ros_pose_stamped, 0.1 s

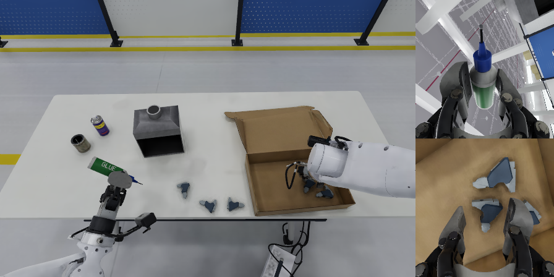R 503 -317 38, 30 -16 -94, -36 -93 5, 55. L 422 276 213, 97 -19 17, 25 52 -82, 34. Camera 145 25 774, 58 2 -81, 1 -100 -2
right_pose: {position: {x: 0.5035, y: -0.3170, z: 0.0377}, orientation: {x: 0.968, y: -0.178, z: 0.166, w: 0.054}}
right_gripper: {position: 0.0545}
left_pose: {position: {x: 0.4220, y: 0.2760, z: 0.2133}, orientation: {x: -0.246, y: 0.594, z: -0.421, w: 0.640}}
left_gripper: {position: 0.0342}

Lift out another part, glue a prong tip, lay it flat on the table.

right_pose: {position: {x: 0.5016, y: -0.3195, z: 0.0303}, orientation: {x: 0.968, y: -0.174, z: 0.164, w: 0.073}}
right_gripper: {position: 0.0558}
left_pose: {position: {x: 0.4221, y: 0.2760, z: 0.2133}, orientation: {x: -0.246, y: 0.594, z: -0.421, w: 0.640}}
left_gripper: {position: 0.0000}
